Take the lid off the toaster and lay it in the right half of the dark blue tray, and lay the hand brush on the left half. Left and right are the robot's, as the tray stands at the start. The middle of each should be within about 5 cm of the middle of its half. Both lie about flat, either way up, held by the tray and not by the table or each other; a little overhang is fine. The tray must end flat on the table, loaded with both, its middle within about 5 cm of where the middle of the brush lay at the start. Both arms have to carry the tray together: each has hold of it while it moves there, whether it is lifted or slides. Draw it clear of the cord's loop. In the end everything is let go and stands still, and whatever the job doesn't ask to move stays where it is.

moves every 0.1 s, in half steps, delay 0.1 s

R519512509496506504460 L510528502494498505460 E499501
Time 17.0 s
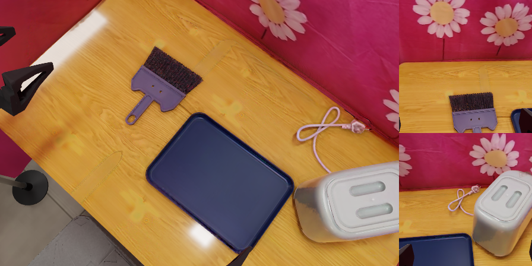C574 R525616240559538571576503435089e417603125 L438614319564536568573498432090e335603198 E500560

R537526520491514508460 L515562508487496512460
R533516521496512504460 L512552508490498509471
R534512526496512504480 L515548508490498509492
R540526523491516508500e533520546 L517560509488496514500
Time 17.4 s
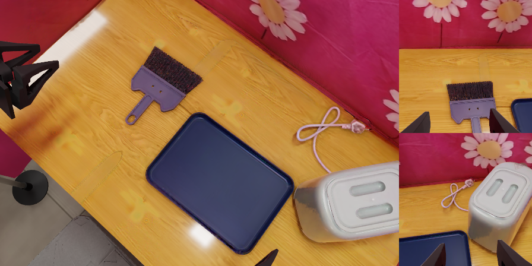C574 R530620243562543566571504430037e420606132 L441622320562543566574497433045e339604200 E500560

R550534528491518511500e544522557 L522578510484496515500e522516534
R535512527497510506500 L517550507491496508500e510510529
R534514526494510505500 L512550508490498509500
R541528525492514510500 L512564511488496514500
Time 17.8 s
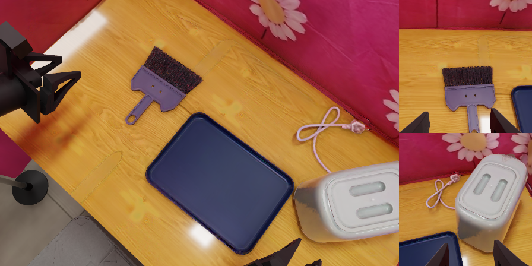C574 R539625247566550556564503423034e425609142 L445633320558553563575496434046e343607204 E500560

R548536532492518512500e542514564 L518578514485496516500
R537512526497512506500e545510535 L515548508490496509500
R537512526494510505500 L517548507490498509500
R544526522491514508500 L515562508487496512500e521510535
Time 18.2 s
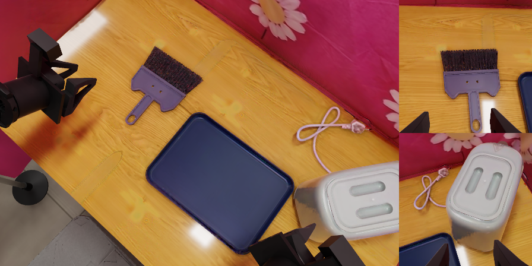C574 R546630251567557547556504417034e431611152 L449644322552562559577497436046e349609208 E500560

R551536527491518514500e546506566 L519580509484496515500e528512542
R531512531498510507500e543504536 L515548508490498509500
R532512530497510506500 L511546512491498511500
R547524519492516510500 L514560509488496514500
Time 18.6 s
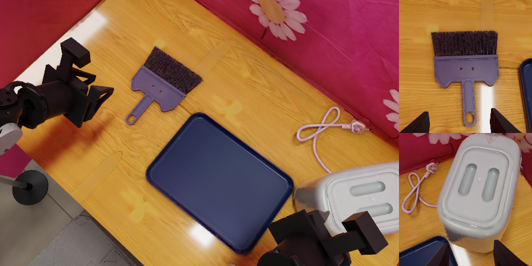C574 R553636256567564539548503412034e438612162 L453656322547570554577496437046e354611214 E500560

R554538524491520514500e552496564 L519580509485496516500
R529512535498510507500e551498532 L515548508490498509500e519506536
R531510537498506507500 L512546511490498509500e516506542
R550522517494516508500 L512560513488498514500
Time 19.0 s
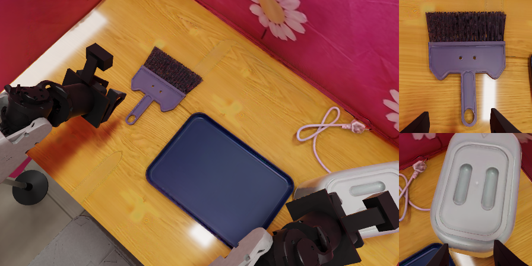C574 R560641261565570530539503408034e445611172 L458667323541577548579497438046e362612219 E500560

R553534517492520512500 L509574513486496518500
R531512531500510508500e549492534 L514546509490496509500
R518508538500506508500e549492518 L512536508493498507500e517502533
R527512521497506506500 L507540507492498510500e509500537
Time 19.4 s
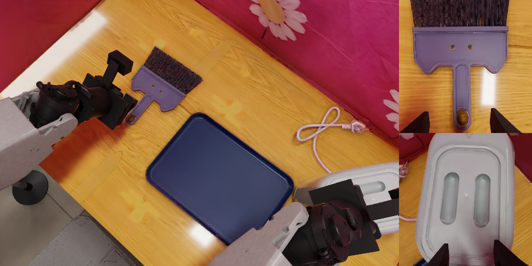C574 R567646265561576521530503405034e452610182 L461678324534584542580498440046e368612225 E500560

R541518495493512504500 L499542511492498510500
R528508507497508503500 L497532511494498508500
R518502514500506503500 L498524507495498507500
R514502512500504503500 L500522503497498506500
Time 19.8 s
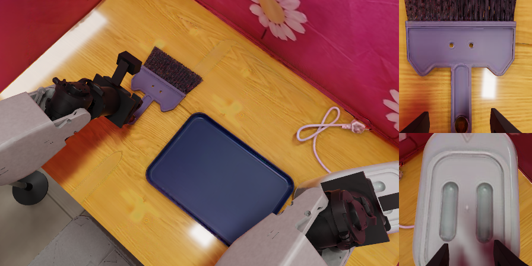C574 R573649265560578516525500403034e458608186 L462684326531587539580498440046e370612230 E500560

R509504510500504503500e522494507 L499520501497498506500e496500525
R512506508499506501500e524496503 L499520501496498504500e491500529
R514504506 L497518508496500504500
R518502502497504500500 L489516515500500506500
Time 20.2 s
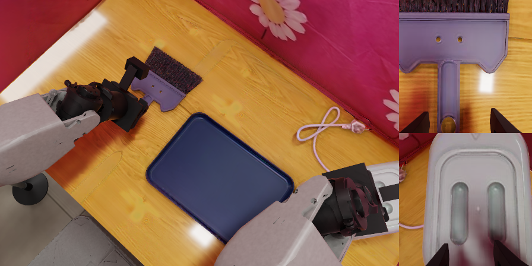C574 R573651268558580515522502403034e460607188 L465687324529589536580497441046e371612233 E500560

R513500502 L492512510
R507498502 L490508507
L488506505
L490504504
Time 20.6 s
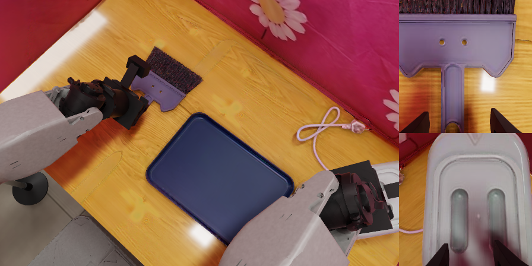C574 R575651268558580513521501402034e462606190 L465688325528589536580498441046e372612235 E500560

L490504504
L491504502
L494504500
L497502500
hold
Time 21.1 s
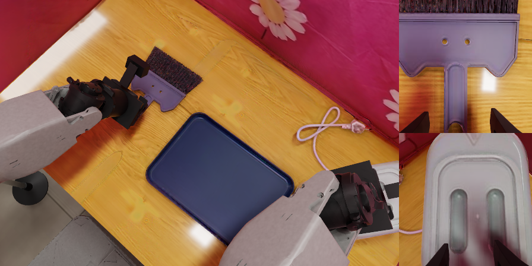C574 R575651268558580513521501402034e463606190 L464689326528589536580499441046e372612235 E500560

hold
R511516498 L498520504
R523532496 L499540511
R519524494 L498530510
R517520495499498501500 L501522513
R516522499 L508522512e503498527
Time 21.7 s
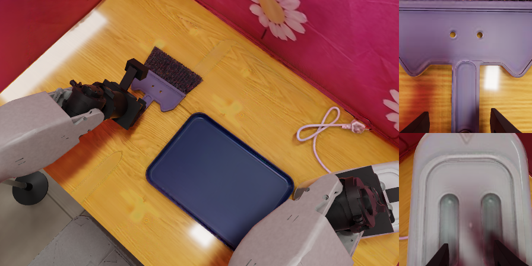C574 R579656267558580512520500402034e466606189 L462695327526590536581500441046e373612238 E500560

R517520501 L508522509e503496530
R514518498 L502518511
R510516499 L501516513
R507514502 L504514510
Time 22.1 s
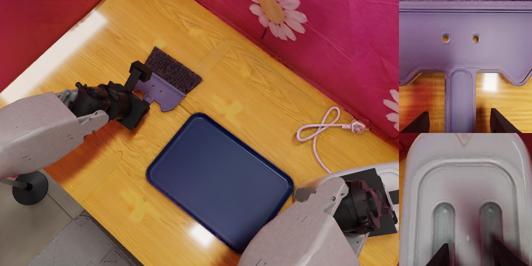C574 R581660266558581512520500402034e468605189 L464700328527589536581499441046e373612241 E500560

R503508503 L505506506
R504508504 L507504505
R504508504e513498494 L508508503
R506512503e516498494 L507512505
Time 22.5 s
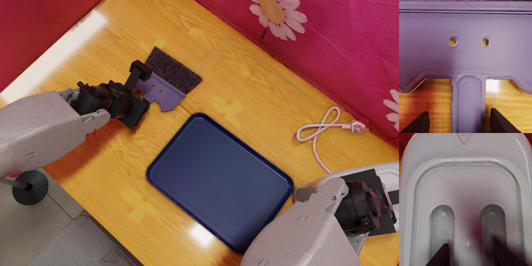C574 R582663267558581512521500402034e470605189 L463702330526589536581500441046e374611243 E500560

R507510499 L508510503e503498519
R506506497 L507502502e499498514
L506498503
L504500502
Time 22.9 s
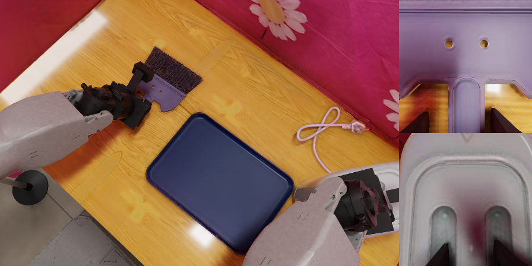C574 R582664267558581512521500402034e471605189 L464704330526589536581501441046e375611245 E500560

L504500502
L504498502
L503498500
L503498500
hold
R500500500500500500466 L503500500497500500460
R500500500500500500466 L503500500499500501460
R500500500500500500478 L504498499499500499469
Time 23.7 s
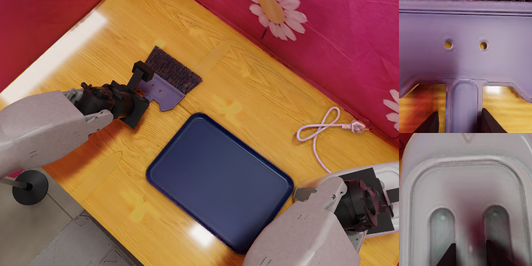C574 R583664268558581513521500402023e472605189 L464704330526589536581500441028e375611245 E500560

R501498501500500500478 L501498499500500500477
R500500500500500500478 L500500497500500500477
L499500499500500500477
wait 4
R499476501 L503486497
R497452500 L504472496
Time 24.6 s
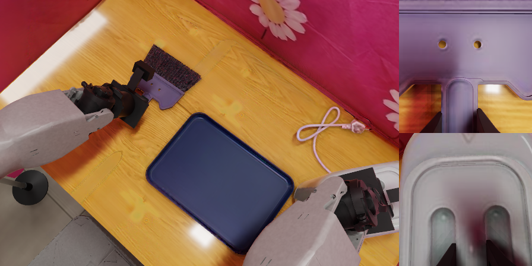C574 R583664268558581513521500402022e471605188 L464703330526589536580500441025e375611245 E500560

R470450500500494500490 L522472486
R445462501501488499490 L537482475
R445490499501490501490 L534490475
R434516495498490504490 L532492476
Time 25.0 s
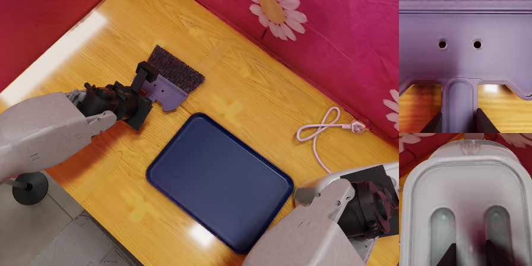C574 R580653267559579516525501403022e468607185 L468700327527590536581500441025e376611243 E500560

R428514495497488503490 L529494479
R424506496500486500490 L532496476e514498501
R445510496499490501490 L528496483e507498507
R447512492499490501490e480510456 L529492485
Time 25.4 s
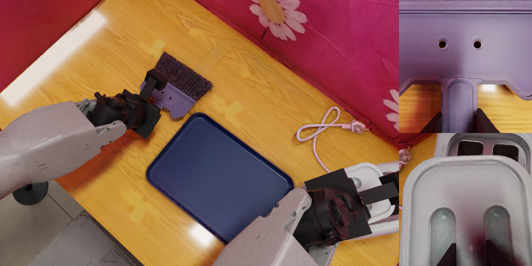C574 R566656267556580520533501405022e460610179 L473699321527590535581499441025e378611241 E500560

R437506495499486499490e479510449 L526492487
R425504498500484500490 L529492482501502501490
R451512488499490501490 L528492483
R449520492499490501490 L526488482501504499490
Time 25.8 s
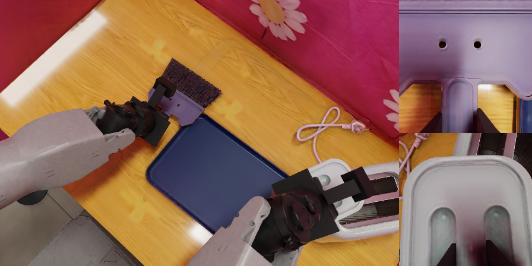C574 R553657268554580526541502409022e455611171 L478699318527590534580499440025e380611240 E500560

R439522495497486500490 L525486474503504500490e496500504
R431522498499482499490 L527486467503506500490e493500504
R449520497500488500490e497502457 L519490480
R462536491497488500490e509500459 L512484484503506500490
